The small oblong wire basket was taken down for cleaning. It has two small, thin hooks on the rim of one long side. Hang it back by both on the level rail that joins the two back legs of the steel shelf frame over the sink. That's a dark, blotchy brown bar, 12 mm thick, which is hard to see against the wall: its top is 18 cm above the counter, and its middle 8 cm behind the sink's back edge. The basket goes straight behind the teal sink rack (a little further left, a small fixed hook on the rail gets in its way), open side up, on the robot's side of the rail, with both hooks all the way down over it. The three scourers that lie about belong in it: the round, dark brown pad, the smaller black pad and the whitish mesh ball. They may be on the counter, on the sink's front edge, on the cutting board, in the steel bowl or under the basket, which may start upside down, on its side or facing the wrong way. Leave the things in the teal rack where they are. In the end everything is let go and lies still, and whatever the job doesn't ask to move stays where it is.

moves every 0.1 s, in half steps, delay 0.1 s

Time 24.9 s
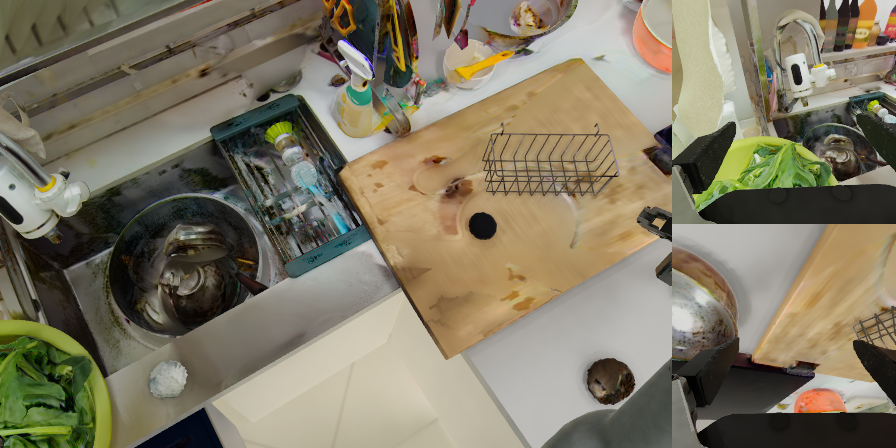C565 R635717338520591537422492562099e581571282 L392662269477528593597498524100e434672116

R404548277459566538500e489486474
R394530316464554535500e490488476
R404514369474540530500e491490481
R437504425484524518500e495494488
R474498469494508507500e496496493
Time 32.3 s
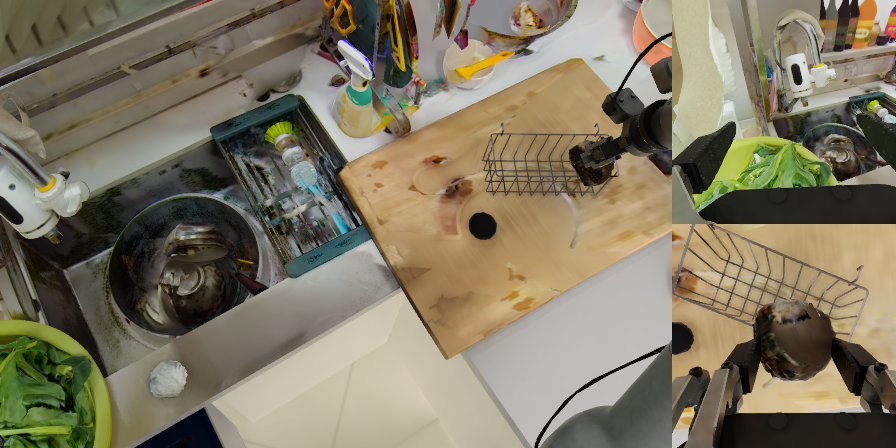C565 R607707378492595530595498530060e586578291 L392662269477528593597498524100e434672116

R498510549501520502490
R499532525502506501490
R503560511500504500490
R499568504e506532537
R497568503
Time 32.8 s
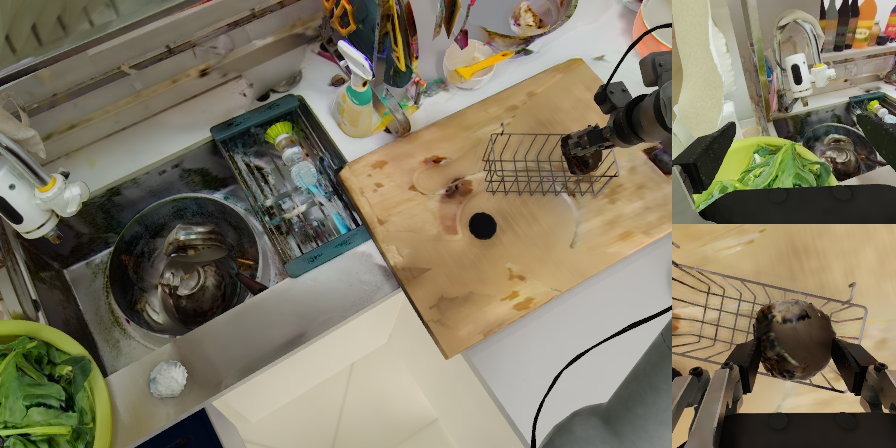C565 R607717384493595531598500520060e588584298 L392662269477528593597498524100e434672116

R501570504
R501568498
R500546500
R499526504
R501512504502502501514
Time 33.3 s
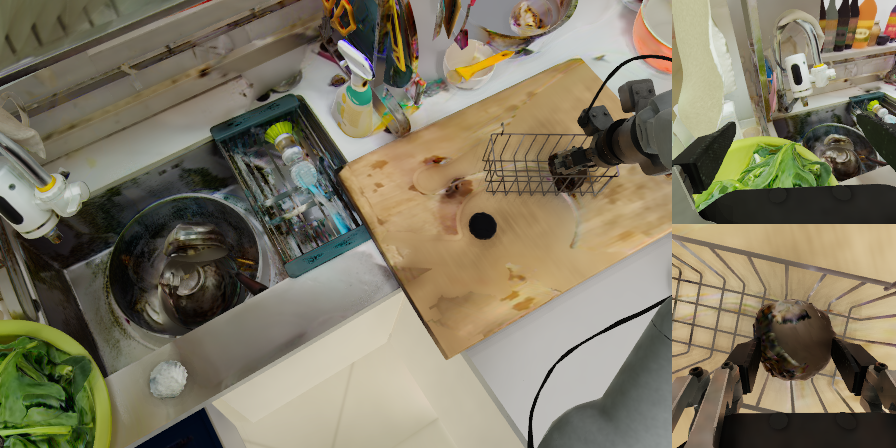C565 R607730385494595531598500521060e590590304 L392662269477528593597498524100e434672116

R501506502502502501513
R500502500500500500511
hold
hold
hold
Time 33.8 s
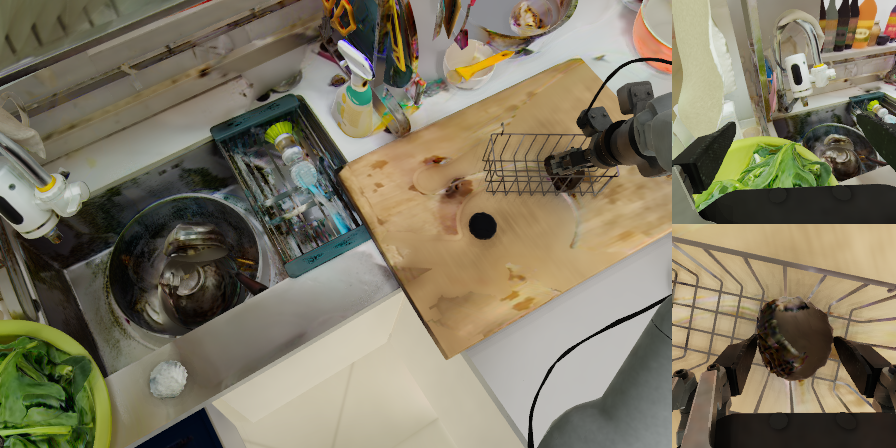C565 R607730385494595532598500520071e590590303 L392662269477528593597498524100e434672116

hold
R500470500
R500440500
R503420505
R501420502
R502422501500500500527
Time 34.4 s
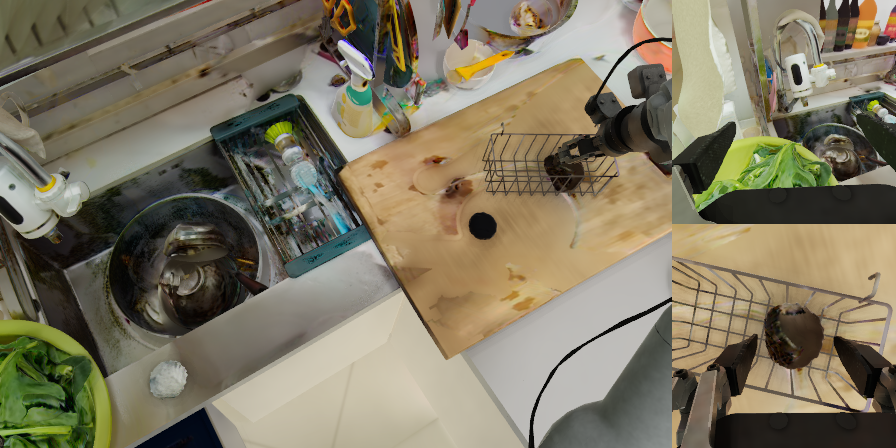C565 R607717385493595531598500520071e588585299 L392662269477528593597498524100e434672116

R504420501500500500527
R505450504502500499520
R505478506502500499506
hold
hold
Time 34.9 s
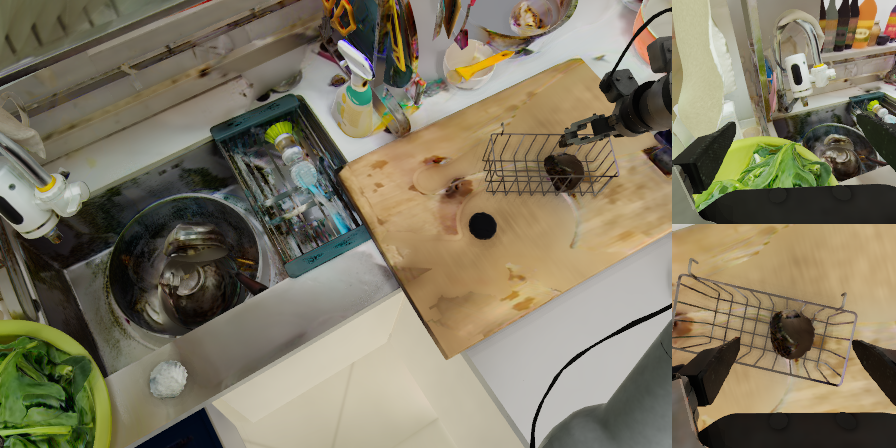C565 R607707385493595532598500520098e585580295 L392662269477528593597498524100e434672116

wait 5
R493502502e498500501
R473504507501494498500e491500503
R440508511499484496500e483500507
R406514516499474496500e476500512
R375520515499468496500e468502516
R349526509499462496500e461504520
R322530501499454496500e456506522
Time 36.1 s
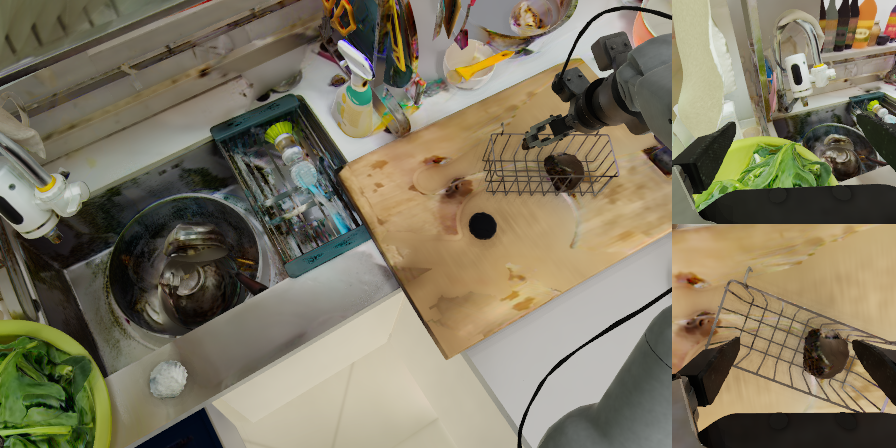C565 R584711388491595529591496541098e579581298 L392662269477528593597498524100e434672116

R303538489497450495500e451508525
R283544473497446497500e446512528
R270546454498442499500e443514529
R262550429498438501500e441518528
R257550404497436503500e439520528
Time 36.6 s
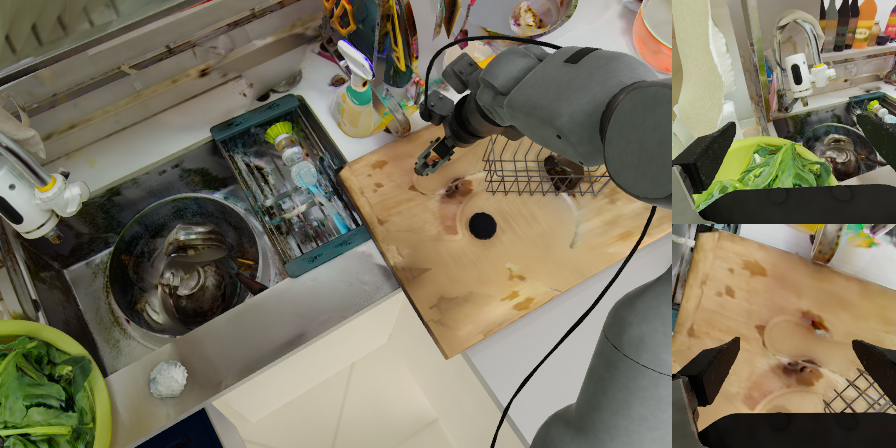C565 R538720383483596523566494575098e567583303 L392662269477528593597498524100e434672116

R258548380498436506500e438524527
R267544357498436508500e440526526
R280538336495438511500e441530524
R294528324494440513500e443532523
R313518315495444515500e446532519
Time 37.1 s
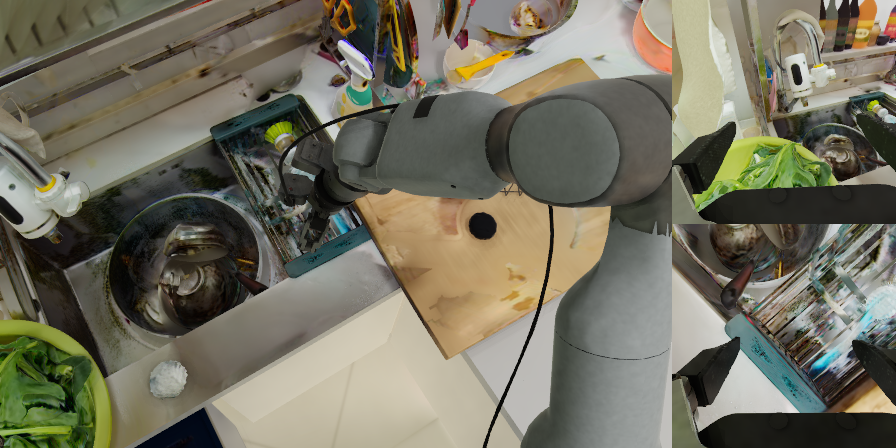C565 R477730348468594507512497599098e552590310 L392662269477528593597498524100e434672116

R333508310495448517500e451532519
R359498314493452517500e456530516
R383490327493458517500e461528513
R405484349493466517500e466524509
R428482372493472515500e473520507
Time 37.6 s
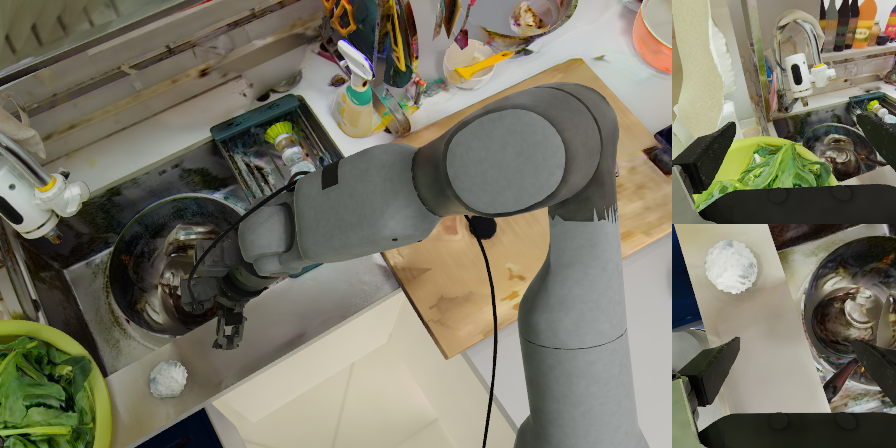C565 R446730309457590490477500597098e542597313 L392662269477528593597498524100e434672116

R450484403497480511500e482516505
R470490441498488508500e489510503
R488496471497494503500e495504503
R497498491
R497498497
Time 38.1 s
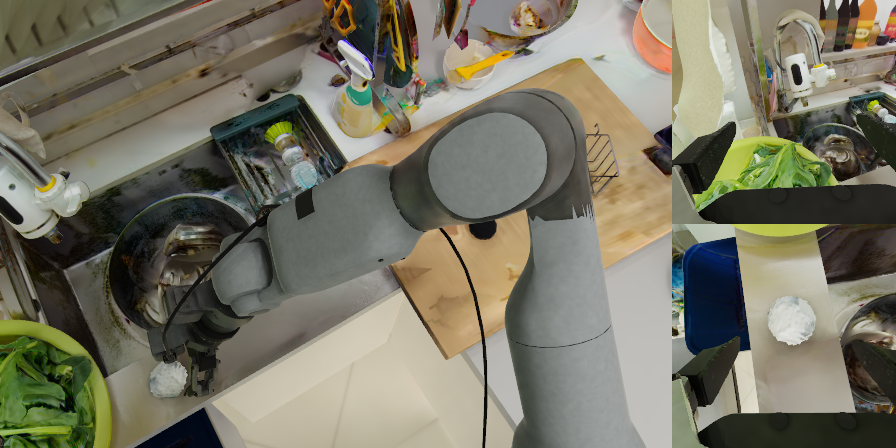C565 R437728293453586482465501594098e538600315 L392662269477528593597498524100e434672116

R496498499
R496498499
hold
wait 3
R485526493
R470550487
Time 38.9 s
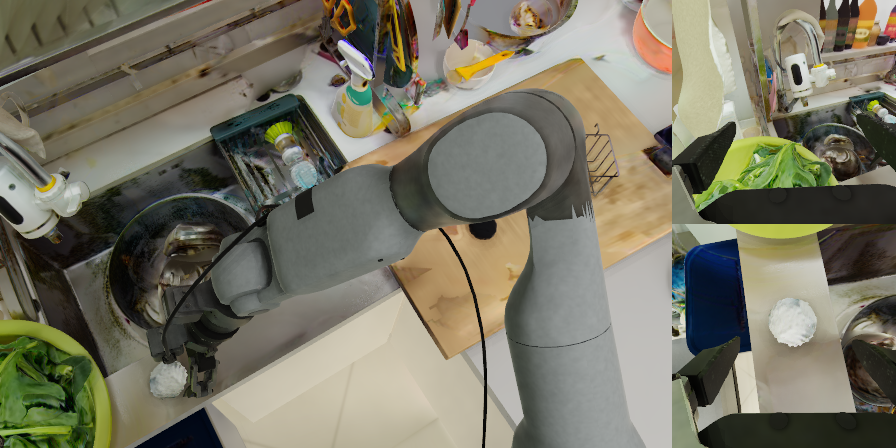C565 R436728293452586482465500594098e537601315 L392662269477528593597498524100e434672116

R479544485e483554528
R481532492e498558533
R478532496
R483532493
R489524495e501542519
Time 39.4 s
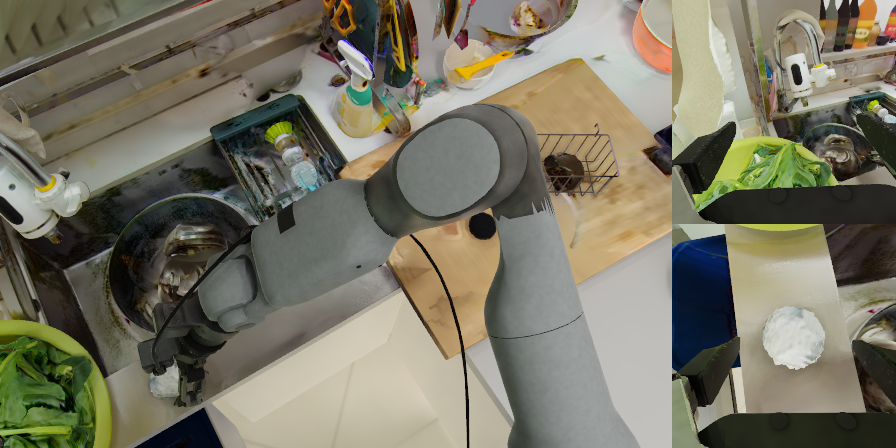C565 R431738290452586481464500593098e533611320 L392662269477528593597498524100e434672116

R494510498502502501460e509532517
R496502499500502500460
R501500496498500499460
R502500499498500499460
R502500501500500500460
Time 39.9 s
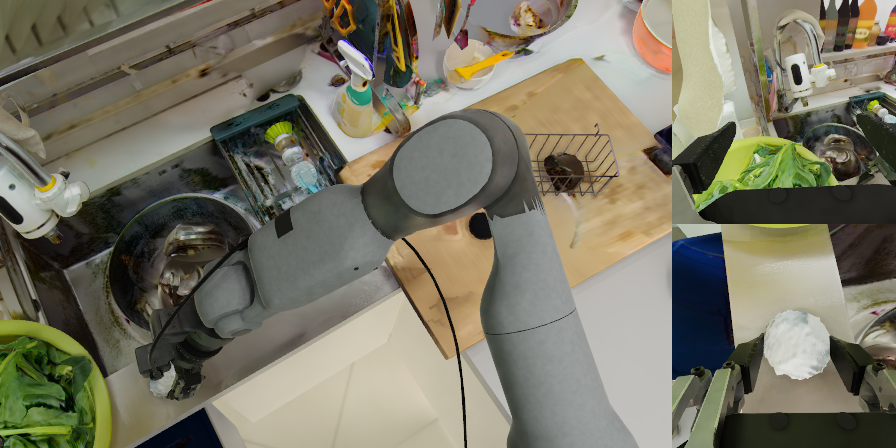C565 R429740290452586482465500593046e532616322 L392662269477528593597498524100e434672116

R501500502500500500460
R501500502500500500466
R502500501500500500466
R502500501500500500466
R500472500
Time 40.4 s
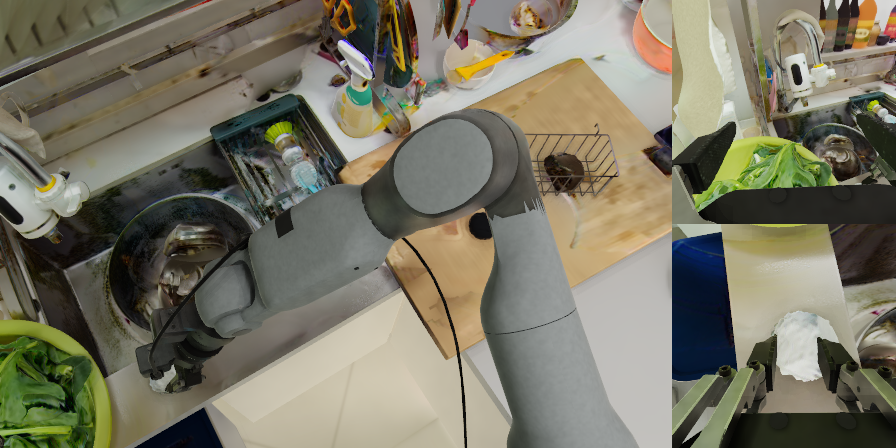C565 R429740290452586482465500594035e534615322 L392662269477528593597498524100e434672116

R500446500
R498428499
R501428498e534474498
R501456496e524490503
R497484495
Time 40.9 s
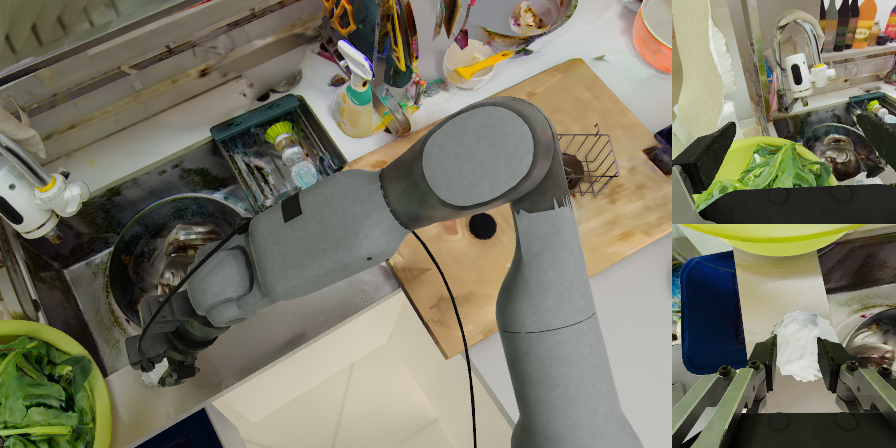C565 R429727291452586482465500594035e538610321 L392662269477528593597498524100e434672116

R502502494
R501502496
R501502496
R501502496
R501502496
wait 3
R527496514501508496490
R552494530502514492490
R565490542503518490490
R539494529502512494490
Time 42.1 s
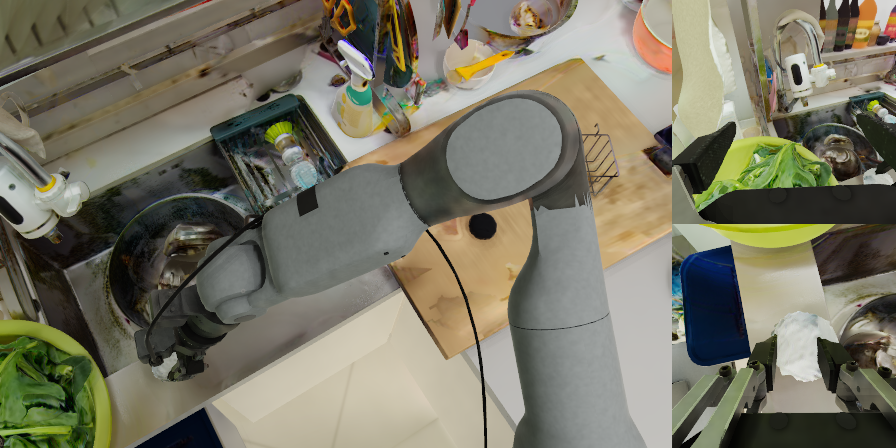C565 R436726293454588485470500596035e543607321 L392662269477528593597498524100e434672116

R540494527502512494490e521468485
R554494535500516492490e527458479
R566490545503518490490
R541492531502512494490
R540494527502510494490
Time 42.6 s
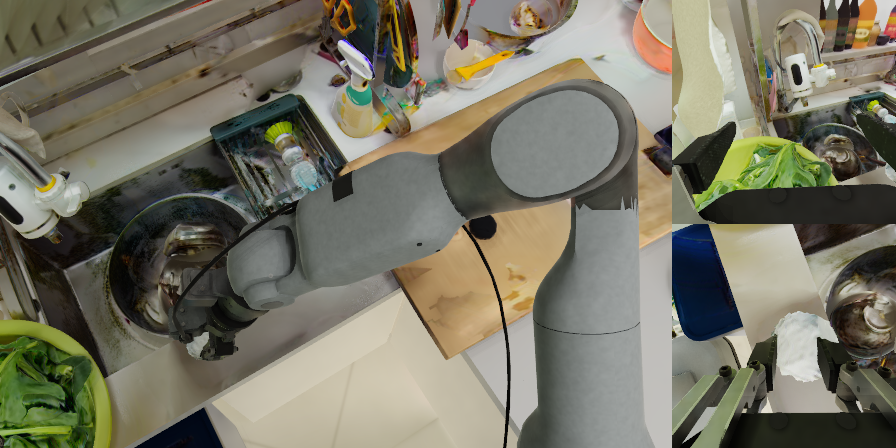C565 R448724301459591492482501598034e551600318 L392662269477528593597498524100e434672116

R552492534502514492490e521458473
R566490545502520492490e525448464
R541492531504512495490
R541496529502512494490
R552492534502516494490
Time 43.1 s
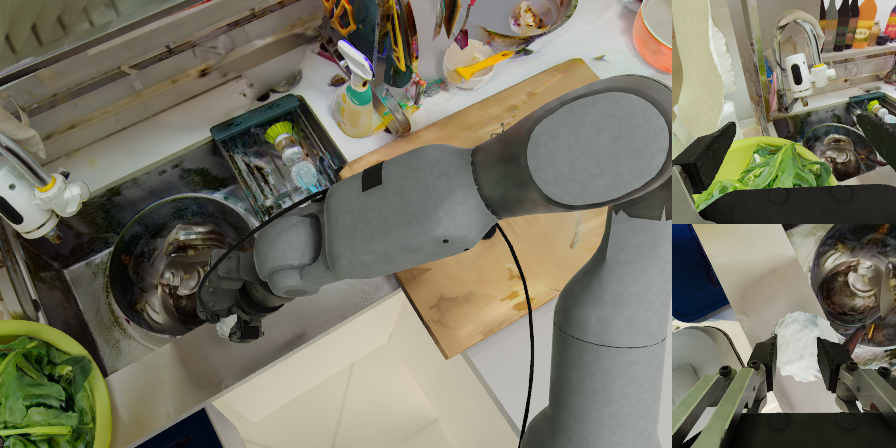C565 R459723308464593497493500600034e556592312 L392662269477528593597498524100e434672116

R566490545502520492490e525460466
R540494527501512496490e501460463
R541494531503512497490
R554492535502516494490
R567490543500520494490e526470468
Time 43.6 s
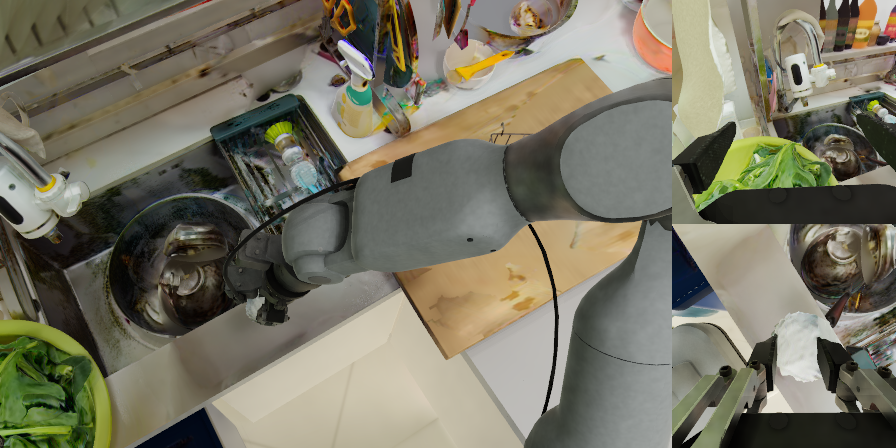C565 R473721316469595503507499600034e561586306 L392662269477528593597498524100e434672116

R539492529501514496490e501470469
R541494529503514497490
R552492534501518496490
R567490543501522496490e522476469
R539492529501512496490e498476470
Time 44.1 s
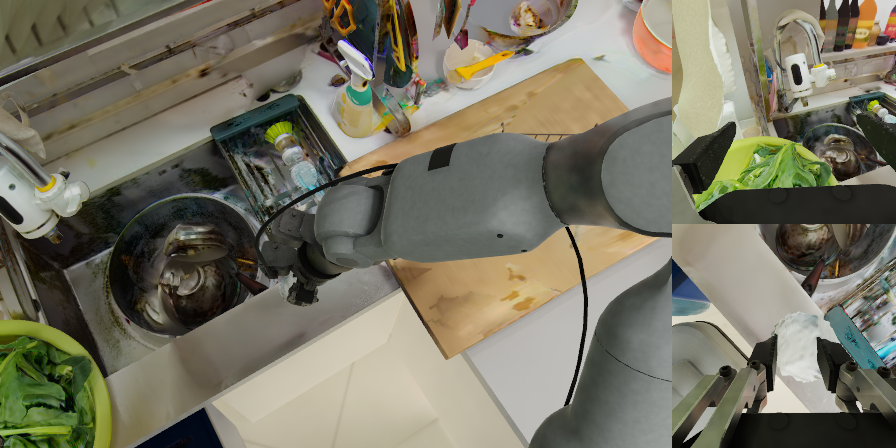C565 R484719323473596507520498598034e566581301 L392662269477528593597498524100e434672116

R542494527501512496490
R552492536501518496490
R566490545503524497490e517480470
R540492527502514499490e496480472
R542494527501512498490
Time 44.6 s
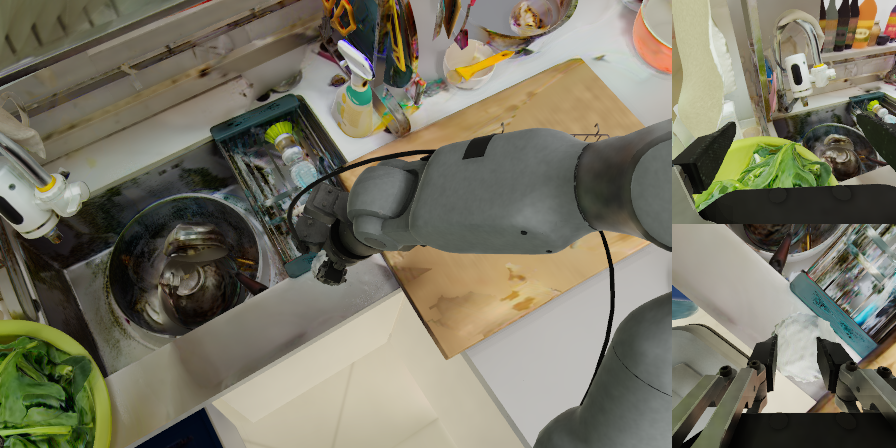C565 R497718332477597512534496594034e568577295 L392662269477528593597498524100e434672116

R552492534501518498490
R566490545501524498490e514486475
R539492529502514501490e494484477
R541492531502514499490
R552490534502518499490
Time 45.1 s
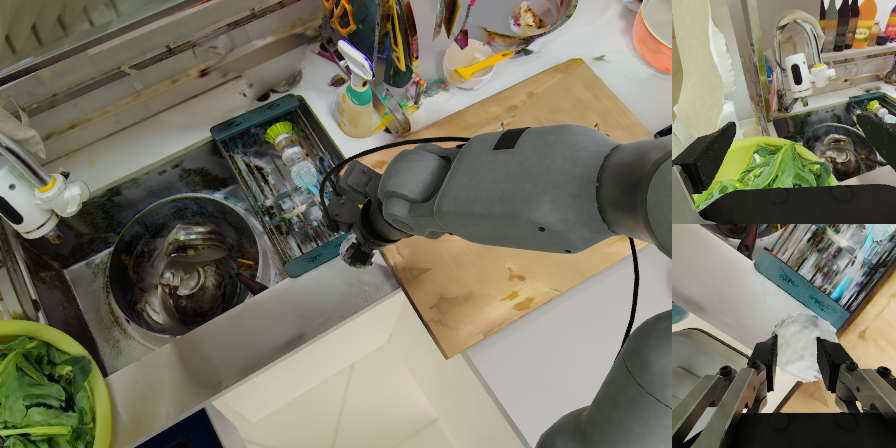C565 R507716338480597515545496589034e569574290 L392662269477528593597498524100e434672116

R567490543502522499490
R541492531502514501490e498492485
R541492531502516501490e492490485
R553490539502520501490
R565488547502522501490
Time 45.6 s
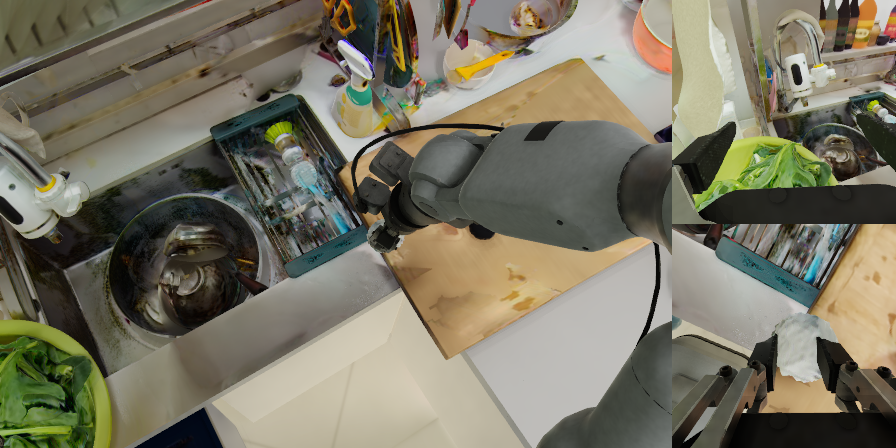C565 R521715346484597518558494581034e571572287 L392662269477528593597498524100e434672116

R540490533502514501490
R538490532502516501490e493494489
R552490536501520502490e493494489
R567488547504522501490
R542492533502514501490
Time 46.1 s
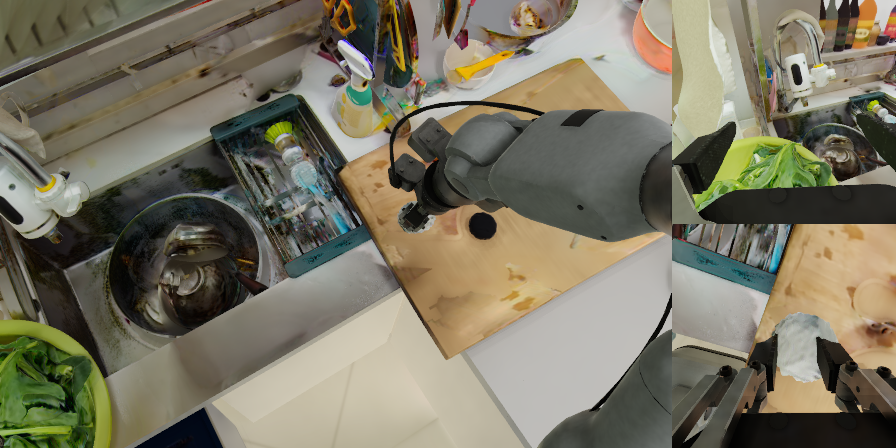C565 R532713352486597521568494573034e572571285 L392662269477528593597498524100e434672116

R539490530501514502490
R552490536501520502490
R568488545503524503490e497498497
R543490532504514501490e484496497
R545490532502514501490
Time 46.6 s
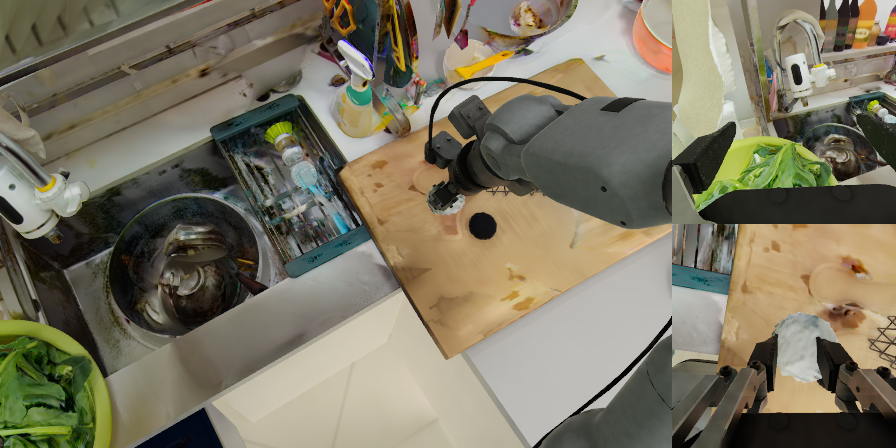C565 R544711360488597523578495562034e574571285 L392662269477528593597498524100e434672116

R552490536501520502490
R567488547503524503490
R543492532501514502490e493500504
R543490532501514502490e488500505
R556490538504518501490
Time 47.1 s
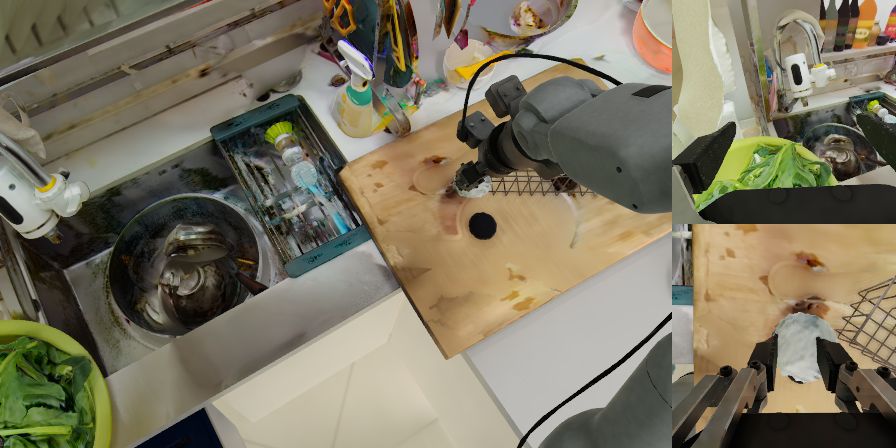C565 R555709368490596525586496550034e574572285 L392662269477528593597498524100e434672116

R570488546503524503490
R546492528501516502490
R545490532503514503490e495504509
R552490536503518505490e497506511
R572486546504522501490
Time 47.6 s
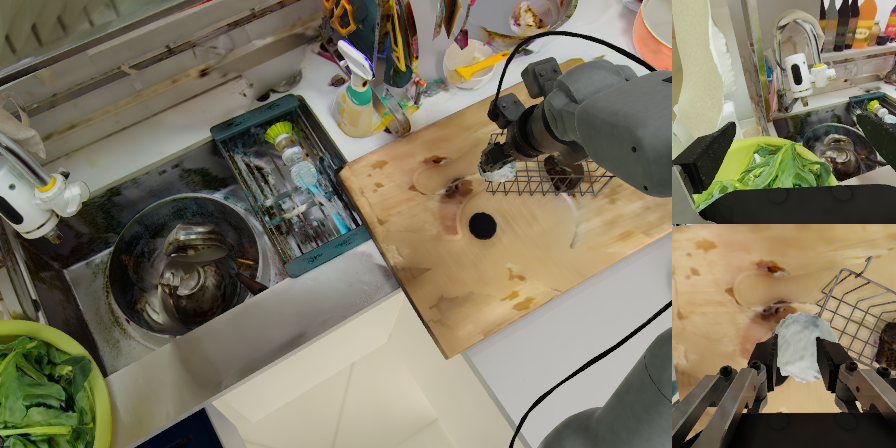C565 R568707376491596528593498536034e575573288 L392662269477528593597498524100e434672116

R545490530504514501490
R544506528503514503490
R552520534501518504490
R560524537501520502490
R537540524502512501490
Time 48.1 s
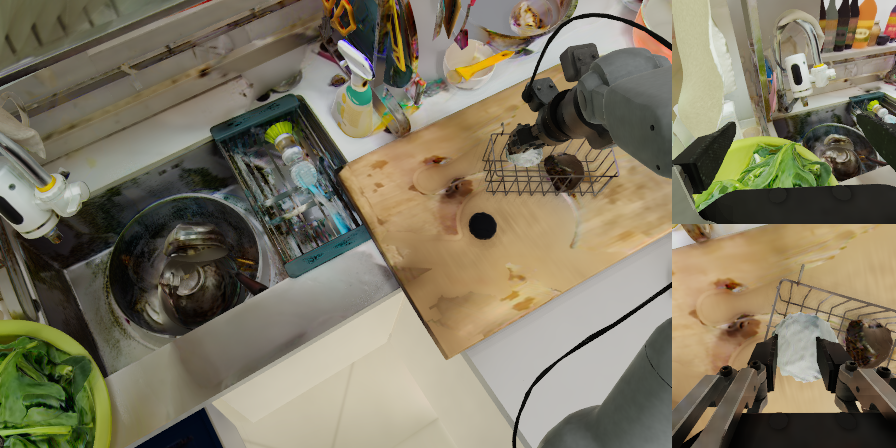C565 R579709382493595530597500524034e578576292 L392662269477528593597498524100e434672116

R519562512
R510564503
R503562503
R500566506e535538529
R501562502e543536523
